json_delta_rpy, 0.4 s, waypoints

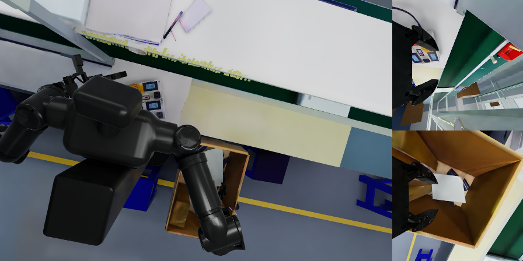R -268 -470 190, 23 -14 -96, 37 -90 22, 80. L 196 131 233, 50 -65 -57, 13 -59 79, 90. Camera 103 -179 1401, -8 -10 -99, 24 -97 8

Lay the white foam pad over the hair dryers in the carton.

{"right": {"position": {"x": -3.0, "y": -6.3, "z": -71.0}, "rotation": {"roll": -6.3, "pitch": -0.7, "yaw": 25.0}}, "left": {"position": {"x": -0.2, "y": -0.2, "z": -0.1}, "rotation": {"roll": 0.1, "pitch": 0.0, "yaw": 0.1}, "grip": 0.86}}
